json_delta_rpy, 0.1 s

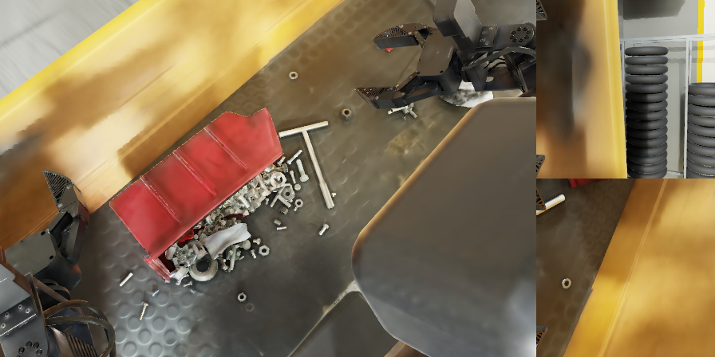R 363 -312 149, 76 29 -58, 45 -88 14, 92. L 485 225 270, 95 -16 -28, -16 -99 2, 103. Camera 117 129 789, 29 -27 -92, -67 -74 0

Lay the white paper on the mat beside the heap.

{"right": {"position": {"x": -6.0, "y": 8.3, "z": -2.8}, "rotation": {"roll": -1.8, "pitch": 0.3, "yaw": 3.7}, "grip": 0.90}}
